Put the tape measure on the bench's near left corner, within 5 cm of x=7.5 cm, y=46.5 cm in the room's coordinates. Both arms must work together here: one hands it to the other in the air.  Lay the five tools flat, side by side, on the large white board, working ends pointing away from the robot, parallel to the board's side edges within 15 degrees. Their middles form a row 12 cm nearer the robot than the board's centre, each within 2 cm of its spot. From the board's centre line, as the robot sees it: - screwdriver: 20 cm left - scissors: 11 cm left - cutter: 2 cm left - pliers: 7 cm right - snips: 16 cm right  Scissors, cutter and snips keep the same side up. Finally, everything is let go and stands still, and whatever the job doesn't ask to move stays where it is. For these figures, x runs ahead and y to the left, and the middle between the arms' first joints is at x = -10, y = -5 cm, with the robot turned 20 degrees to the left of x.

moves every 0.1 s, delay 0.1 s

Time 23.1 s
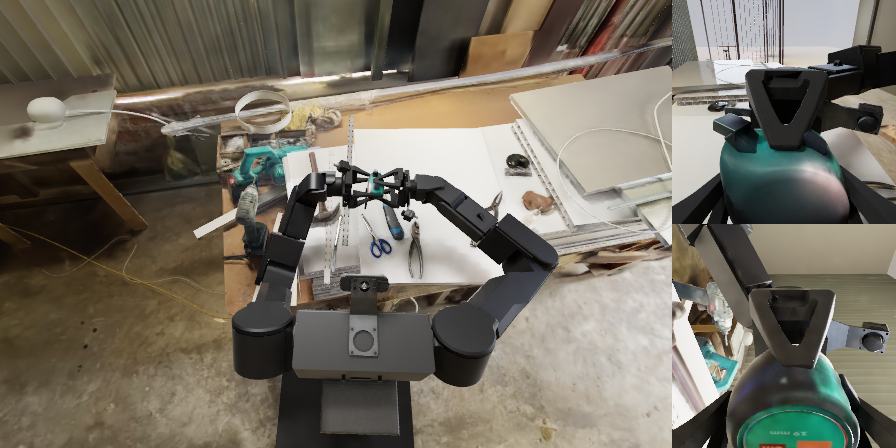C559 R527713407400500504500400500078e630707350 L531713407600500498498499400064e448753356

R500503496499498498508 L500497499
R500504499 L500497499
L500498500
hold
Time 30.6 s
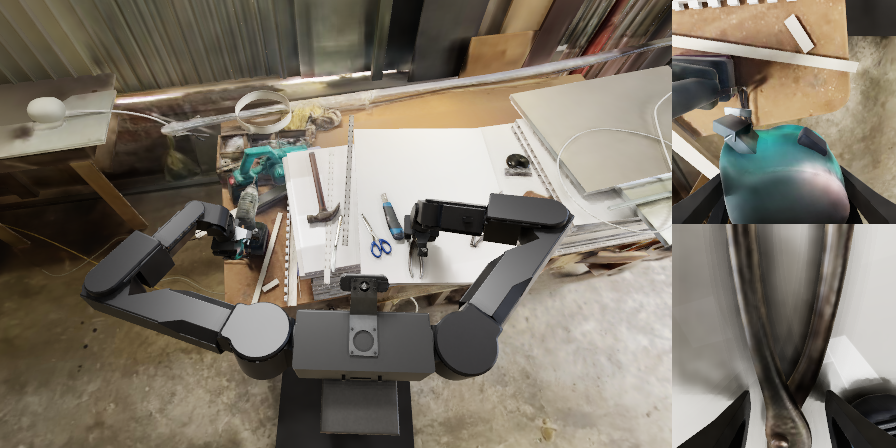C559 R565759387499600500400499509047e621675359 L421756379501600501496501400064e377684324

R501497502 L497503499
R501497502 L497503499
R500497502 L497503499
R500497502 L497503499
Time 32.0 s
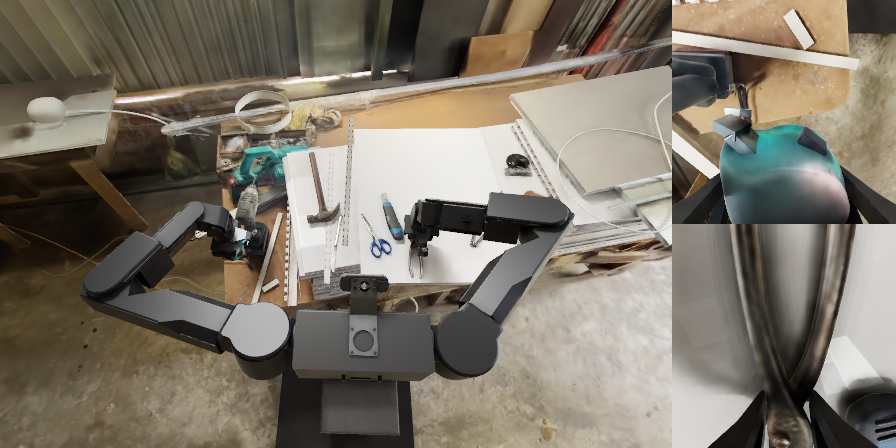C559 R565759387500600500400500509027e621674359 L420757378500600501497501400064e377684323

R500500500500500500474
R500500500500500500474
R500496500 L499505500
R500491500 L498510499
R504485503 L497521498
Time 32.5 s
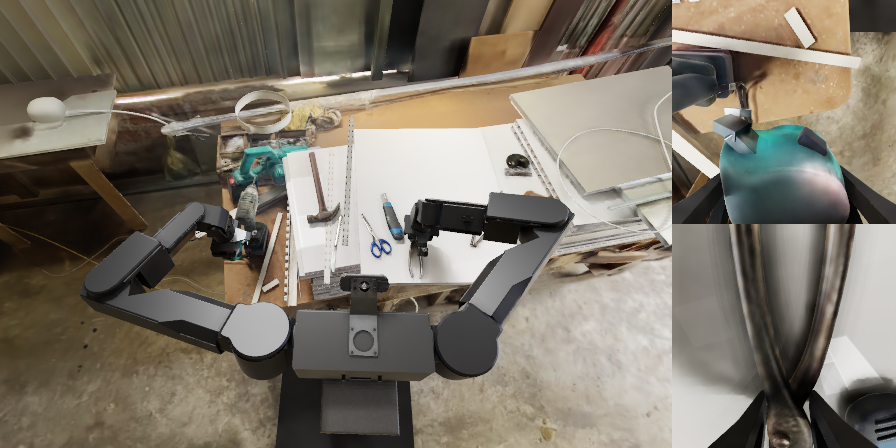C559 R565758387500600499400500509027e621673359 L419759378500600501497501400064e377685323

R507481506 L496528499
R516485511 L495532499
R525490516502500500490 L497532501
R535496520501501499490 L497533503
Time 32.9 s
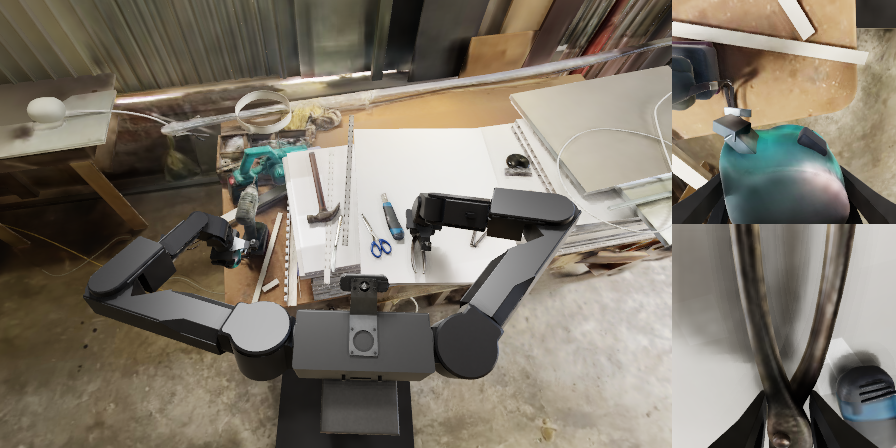C559 R566753389499600499400499505027e621668358 L415770377499600500497500400064e377688324

R537498521 L500534503
R536499522 L500534503
R536499521501502500490 L499533502
R536498522e516506487 L500534502
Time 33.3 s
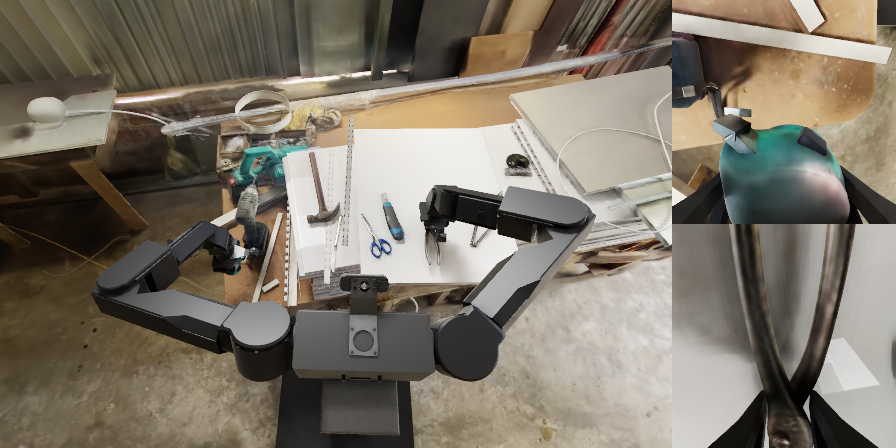C559 R578752396499600499400499503027e625665353 L413784377499600501497501400064e379693327

R537498522501502499490e516510488 L502536502
R534501521 L504537501e507525511
R533506517499502500490 L505537500e508526510
R525506510 L506523501
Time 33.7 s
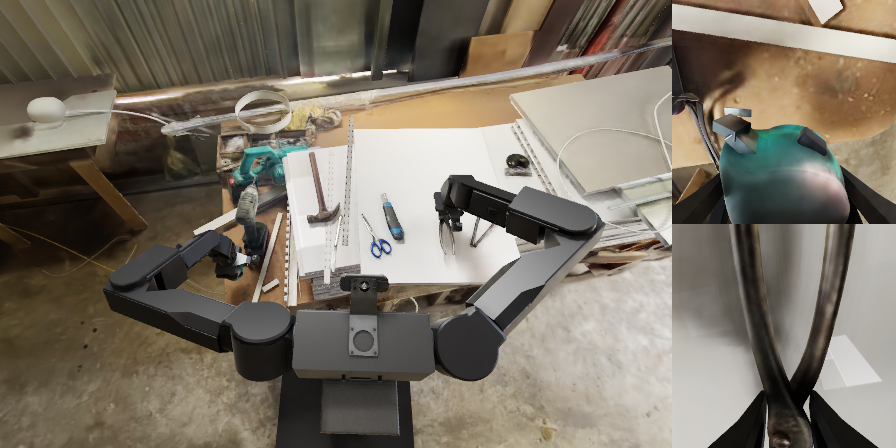C559 R590750405500600500400500500027e629667350 L412801376499600500497500400064e381701330

R522507508500503500490e510514494 L505517505
R519510505e511517494 L505517508
R518511505499503501490 L505521504
R515507503 L506515500
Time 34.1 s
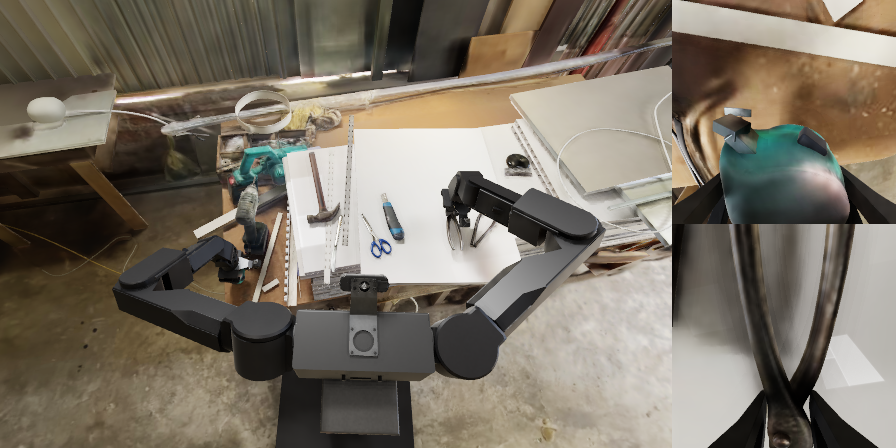C559 R596752408500600500400500501027e630669349 L412806377499600501498501400064e382705332

R510507502 L505511501
R508509501 L504511502
R508511499 L505513501
R507511499e506513497 L506512500
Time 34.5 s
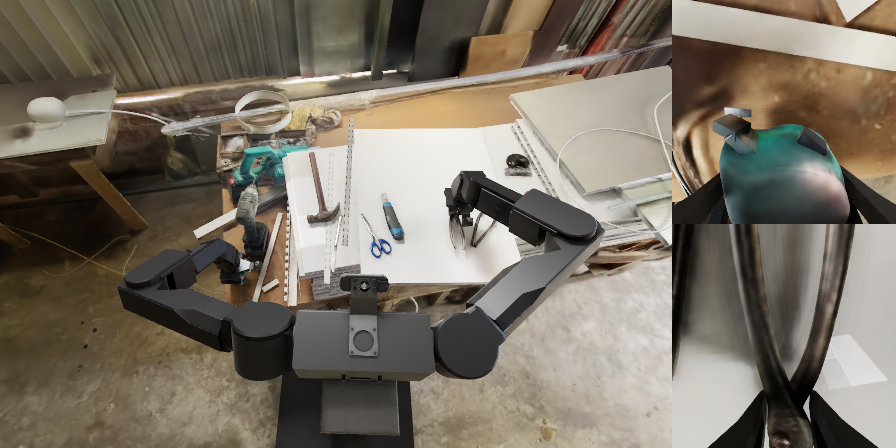C559 R598754409500600500400500502027e631671349 L412811378500600501498501400064e384708334

R506509499e506513497 L505510501
R505509498 L505508501
R507508497 L505508500
R507509498 L506508500
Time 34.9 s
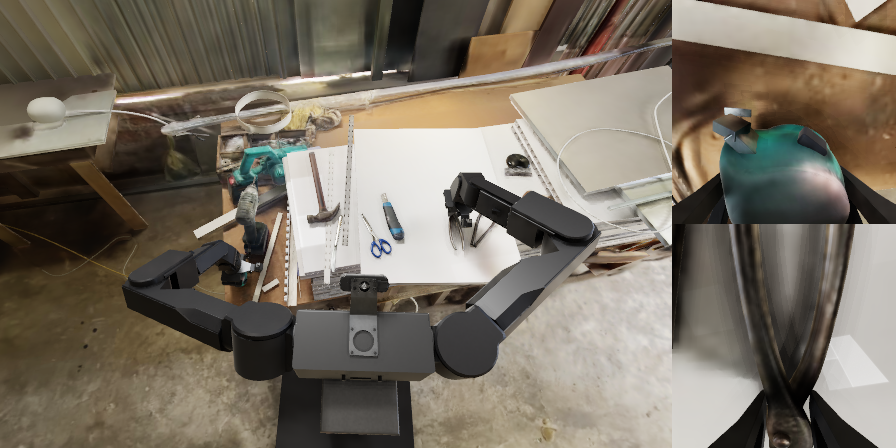C559 R598756410501600500400501502027e631674349 L412814378499600501498501400064e385710335

R506509497 L506506500
R506506497 L506504500
R505504497 L505502501
R505503498 L505502501
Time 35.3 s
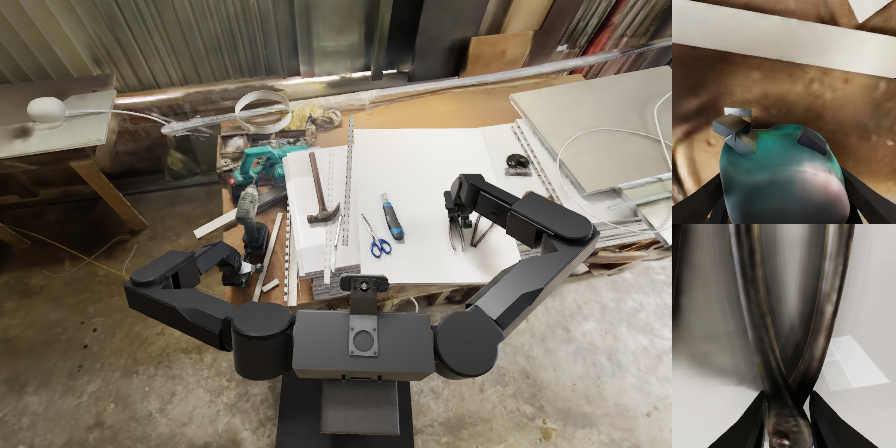C559 R599757410501600500400501502027e631675349 L412815378499600501498501400064e385711335

R505503498 L505502501
R505503498 L506502500
R505503498 L506501500
R503502498 L505501500
L505501500
L505501500
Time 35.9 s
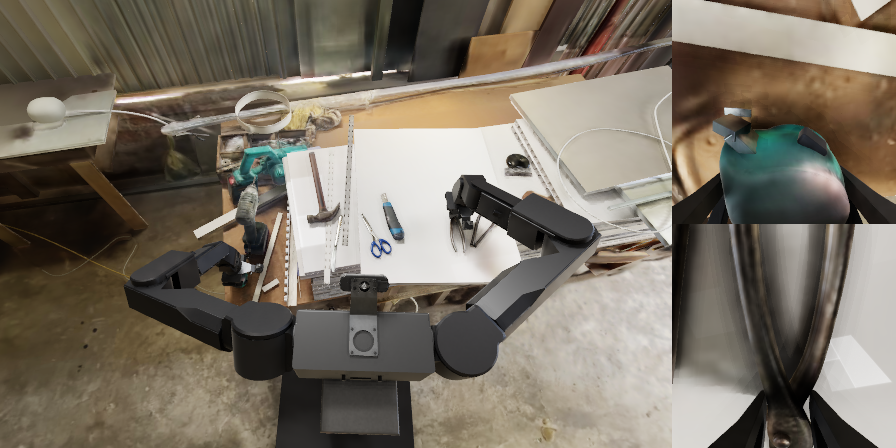C559 R600758409501600500400501503027e632675349 L412815378499600501498501400064e385711335

L505501500
L505501500
L505502500
L504501500
R500500500500499500515 L505501500499501499528
R500500500500499500515 L505501500499501499528
R500500500500500500514 L505501501500501499526
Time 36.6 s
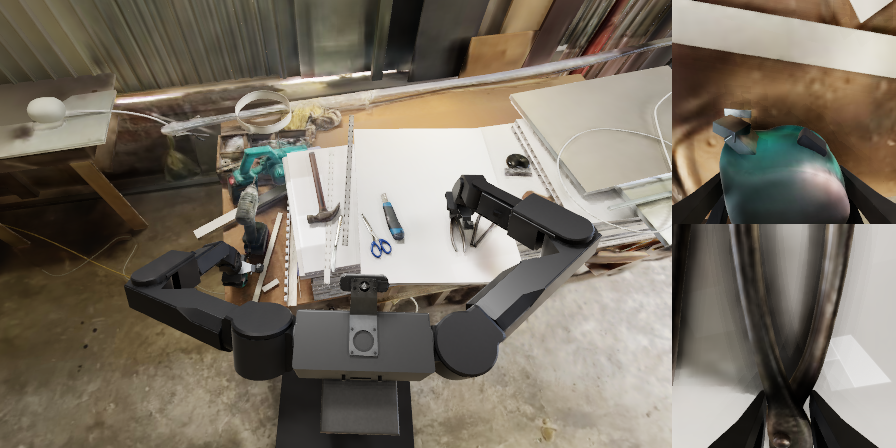C559 R600758409501600500400501503032e632675349 L413816378500600501497501400074e385711335

R500501499 L496499500500499501508
L494498499
L495498499
L495499499
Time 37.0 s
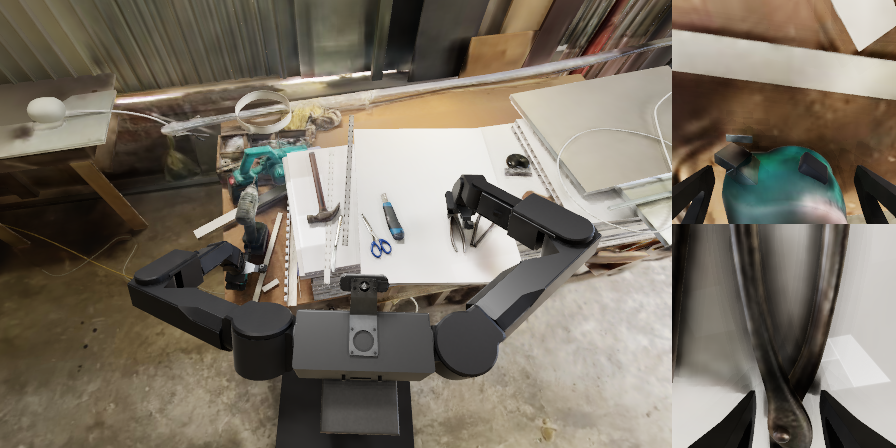C559 R600758409501600500400501502040e632675349 L415816378500600500496500400091e386712336

R500496499 L496494500
R500491499 L498490500
R502480501500501500508 L499479502
R502471502501501501508 L501469504
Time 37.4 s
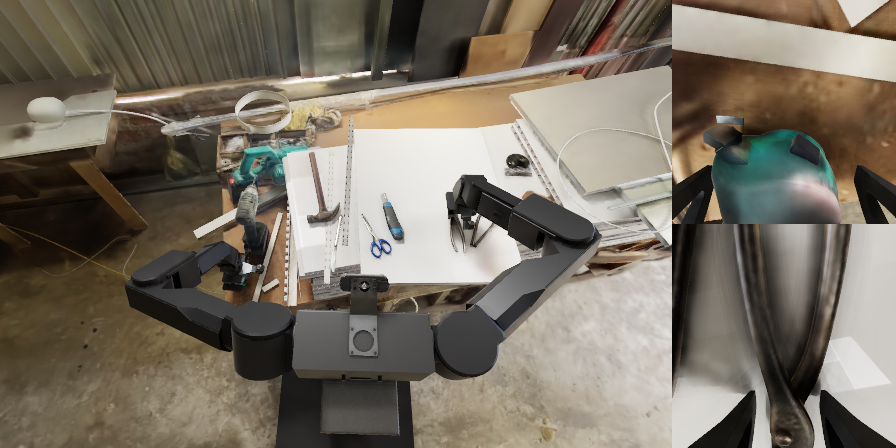C559 R600757408501600498400501503041e632675348 L412815377499600499497499400091e385710335

R509470505503505500518 L503463505502500498500
R516478502502510500515 L504462505503500498500
R524488500501515501522 L508468502504497497500
R531492503502518501515 L513475498505494496500
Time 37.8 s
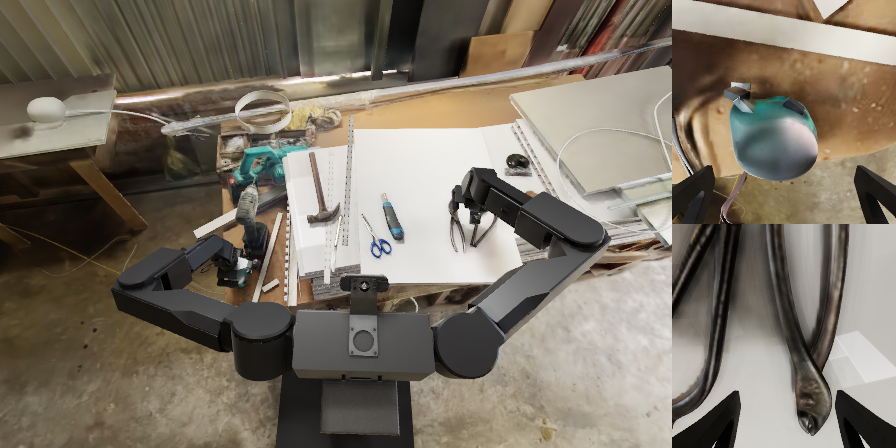C559 R606750408500600498401501516066e634671344 L412801376500600500501500400091e381703330

R536493505502520500522 L518485491507490495500
R538494506501521500515 L523492486507486493500
R535496506501520500514 L526498476505486493500
R534496505502519500507 L527499477506486493500
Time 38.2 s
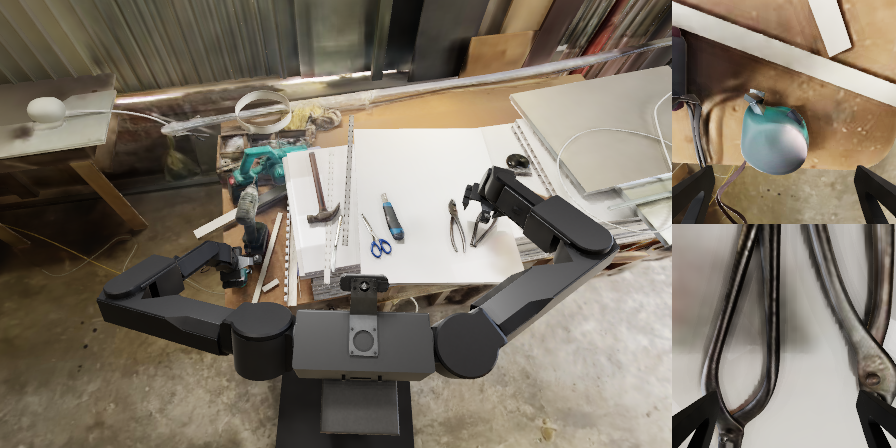C559 R620748408500600499409501542090e637672341 L417798373505599511522510403091e378700323

R526497504501514500500 L529497479507486492500
R519499502500510500500 L528497478506486492500
R509500502500505500500 L529497477506486492500
R503500501 L529497477506486492500
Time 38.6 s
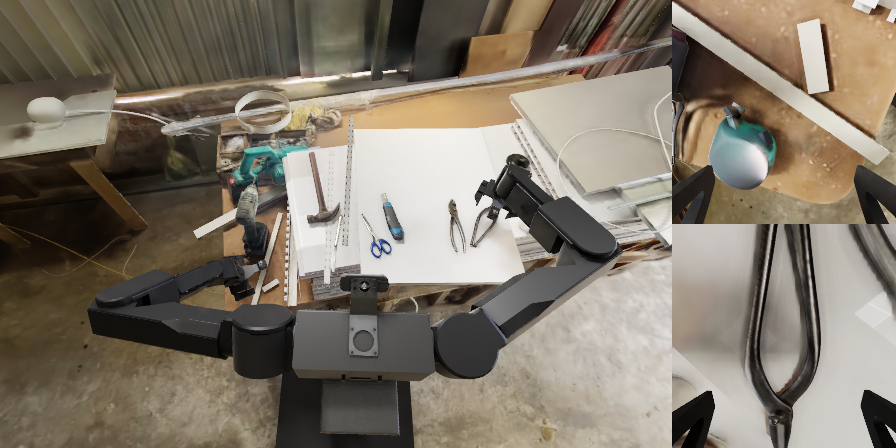C559 R627747409501600500416501554093e638672340 L425797367509596525545518413091e376700317

L529498476505486492500
L526499478504488493500
L522500480502492494500
L518501482501494495500
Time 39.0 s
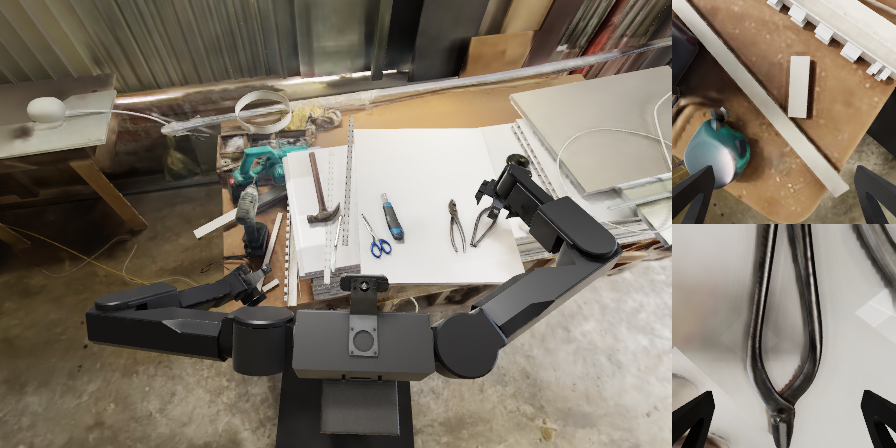C559 R627747409501600500416500554093e638672340 L432796361511593536562522425091e376701315

L516500486501494496500
L515501487500495496500
L515501489500496496500
L515502490500496496500e501512496
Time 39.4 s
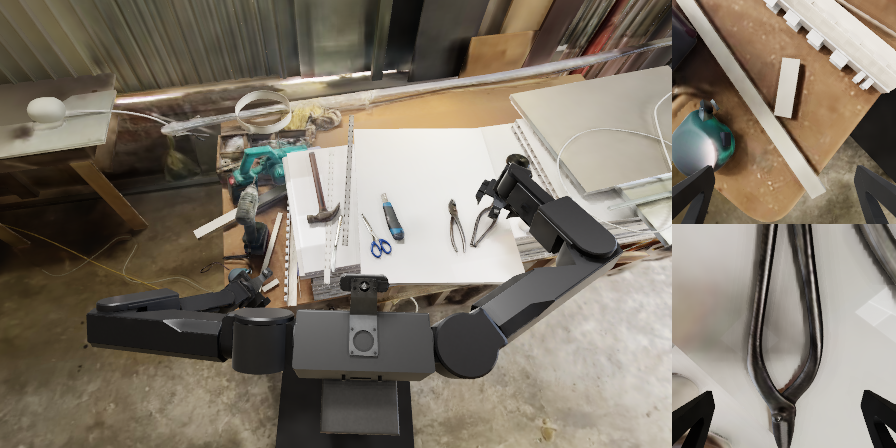C559 R628747409500600500416500555093e638672340 L434796358510591540570523432091e376703314

L515502489500497496500e501512496
L514499492502496496500
L512496499503497497500
L512499498
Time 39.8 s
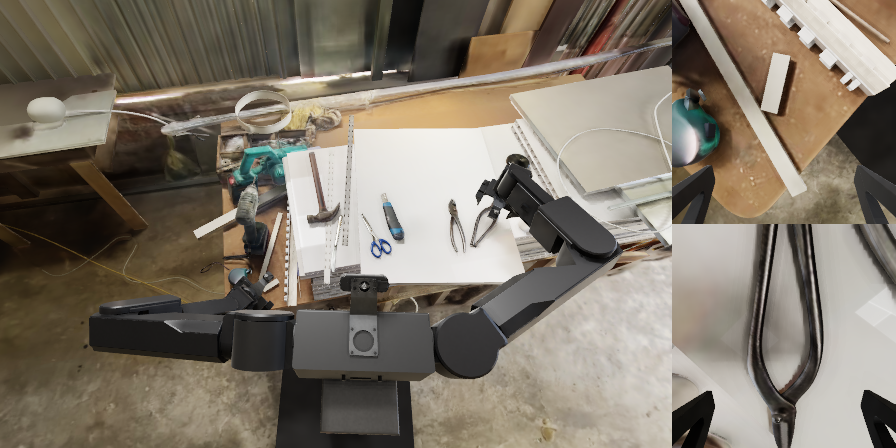C559 R628747409500600500416500555093e638672340 L436797355510590541574521436091e376706313

L509500499
L506499500
L505499500
L505499500
L505499501
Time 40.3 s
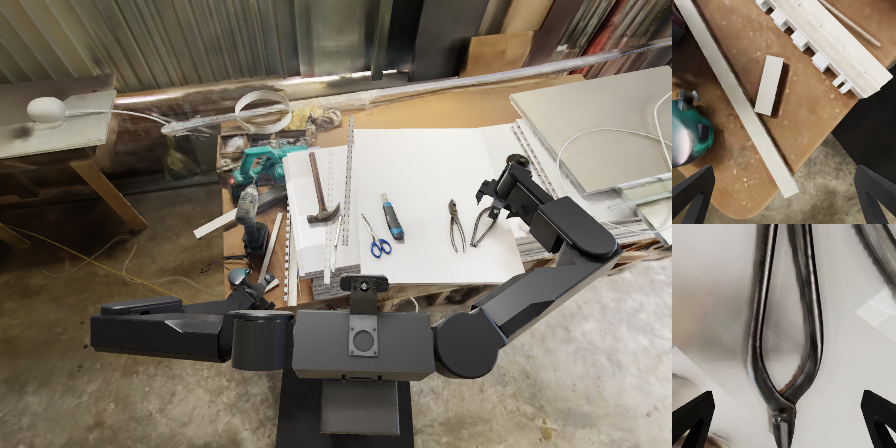C559 R628747409500600500416500555093e638672340 L437797354511591541574520436091e376706313

L504499501
L502499501
hold
hold
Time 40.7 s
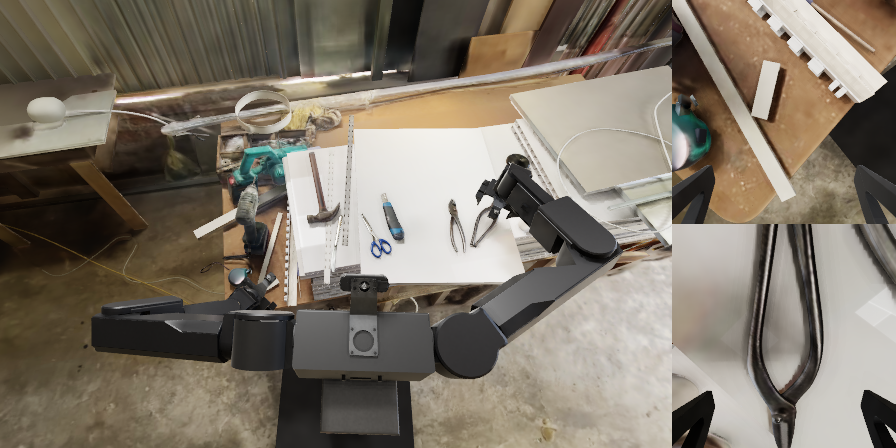C559 R628747409500600500416500555093e638672340 L438797354512590541574520436091e376707313

hold
R500502499500500500493
R500504498500500500493
R500511497
R500516496
R500514495
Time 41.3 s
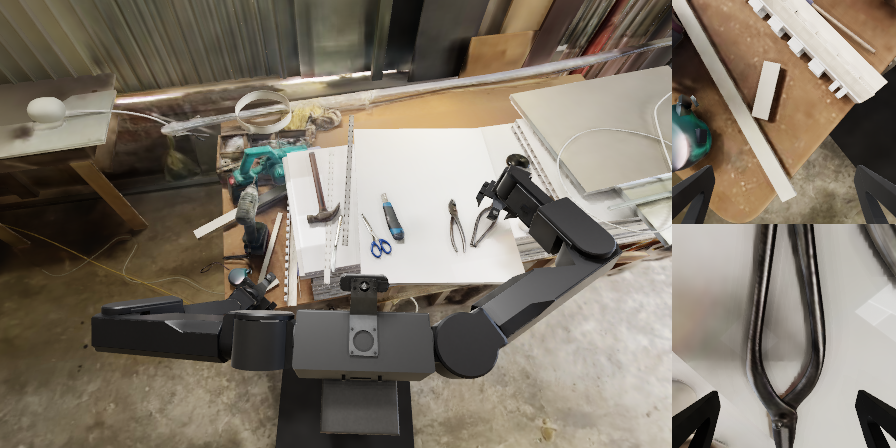C559 R628751408500600500417500555086e638673340 L438797354512590541574520436091e376707313

R499511497
R499508500
R499509499
R499509499
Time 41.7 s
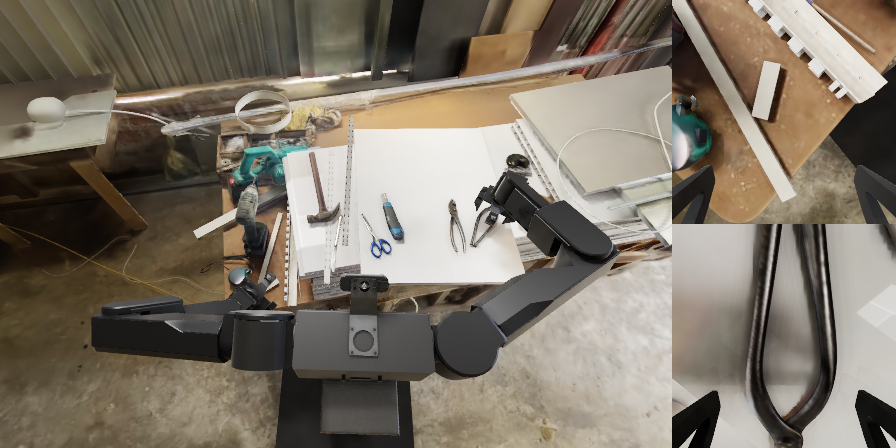C559 R628755407500600499417501555086e638676340 L438797354512590541574520436091e376707313

R499507500
R499505501
R499505501
R498506502
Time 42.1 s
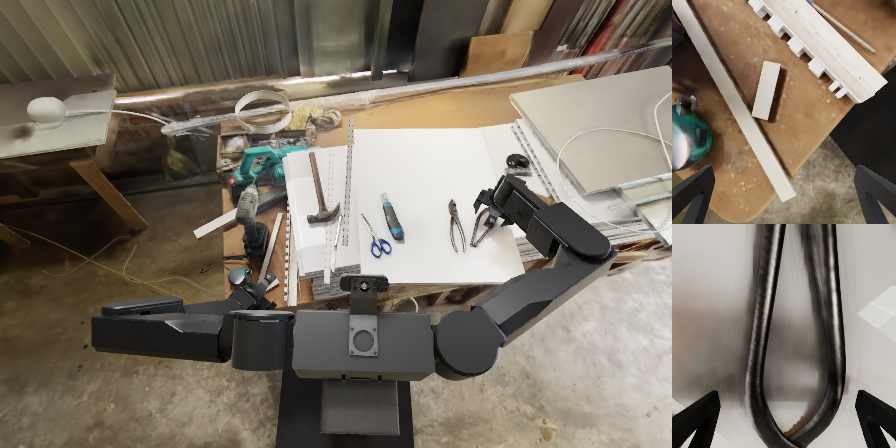C559 R628757407500600499417501555086e638677340 L438797354512590541574520436091e376707313

R498504501
R498502501
R498499502
R498499502
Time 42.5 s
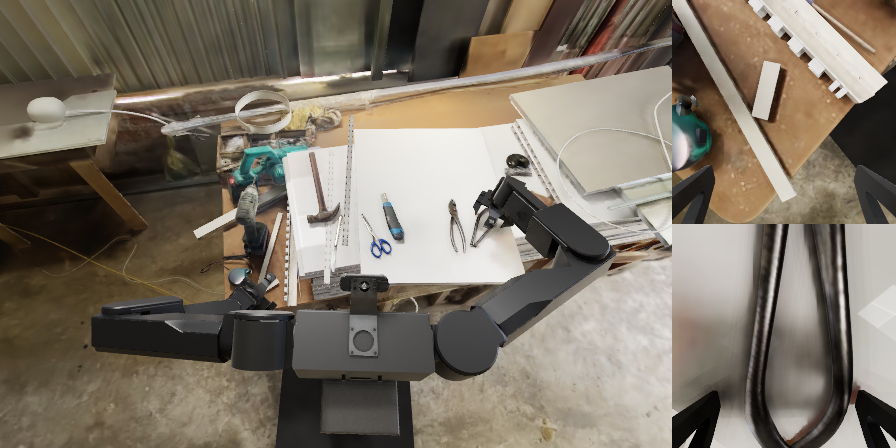C559 R628759407500600499417501556086e638678340 L438797354512590541574520436091e376707313

R498499502
R498499502
R498499501
R498499501
R498499501
R498499501
R498499501
R498499501
R498499501
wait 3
R499500500500500500460
R500500500500500500460
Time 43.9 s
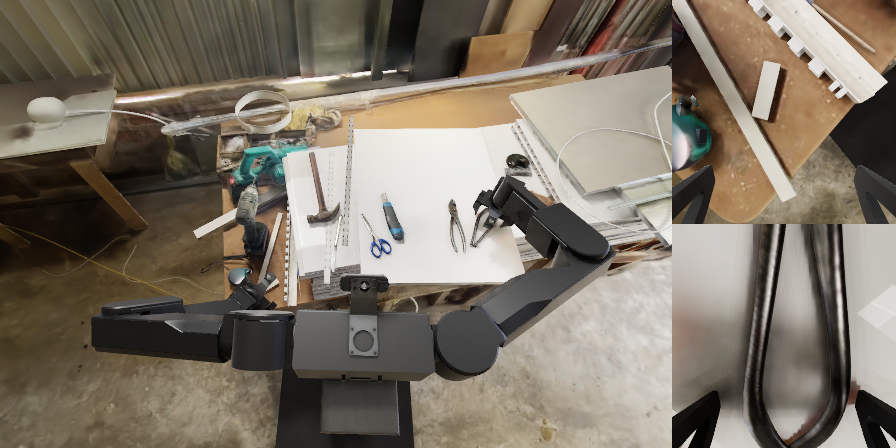C559 R628759407500600499417501555079e638678341 L438797354512590541574520436091e376707313

R500500501500500500460
R500500500500500500460
R500500500500500500460
R500500500500500500460
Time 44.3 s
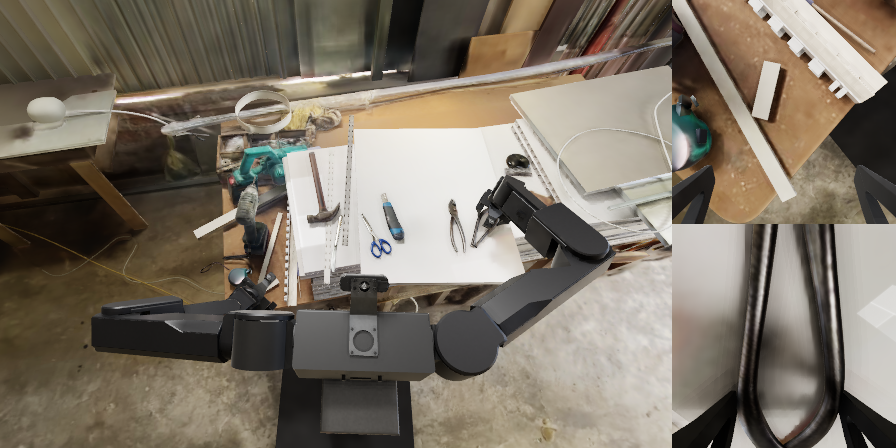C559 R628759407500600500417500555063e638678341 L438797354512590541574520436091e376707313

R501496500 L504501499501498499489
R500491499 L507501498502495498489
R500485498500497500490 L517503493504491496481
R500478499501494500490 L524504490505487494488
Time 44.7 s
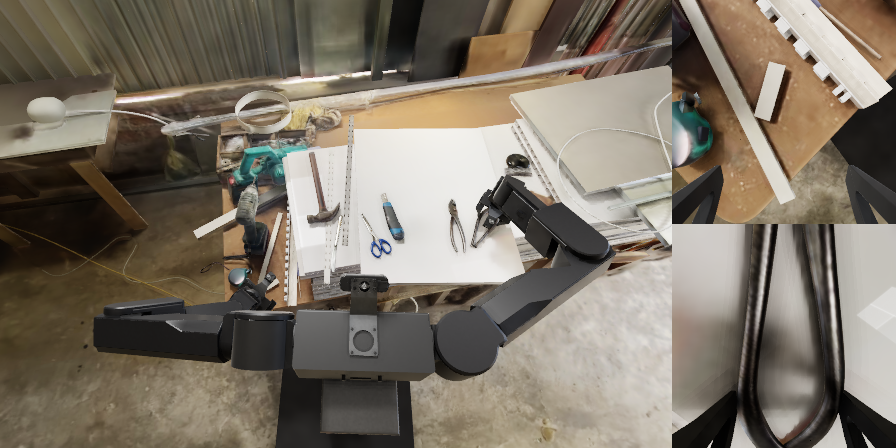C559 R628758407500600498416501554063e638677340 L439797355508588547580522445075e378712313

R497480498502489500490 L531507485505486492481
R498487493502486500490 L532506485506485492488
R498494488501484500490 L531507485506485492482
R497497487500483500490 L531507485506485492489
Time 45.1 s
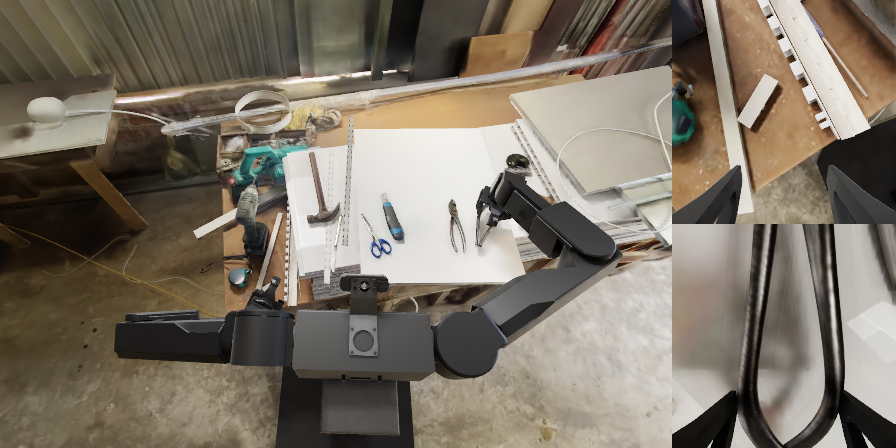C559 R625753407500600500408500539063e639674338 L447798352505582557592519465053e382726312

R496495489501482500490 L529507485505484492481
R496494490501482500490 L530508485505484492488
R497497490501485501490 L528507487506485493482e533547473
R498500492501488500490 L525508489505487494489e531541469
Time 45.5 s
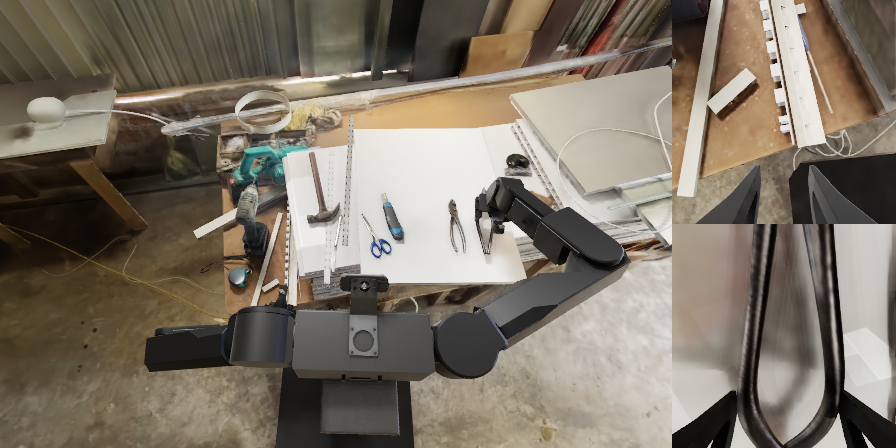C559 R622754402500600499401500511063e641674335 L460799347500575567599509491027e394747306

R500500493501492500490 L512510490502489497493
R501502495501495500490 L508507495503491499494
R503504497 L507504498504492499494e519517475
R503505497500499500490 L509505496503493498500e519516469
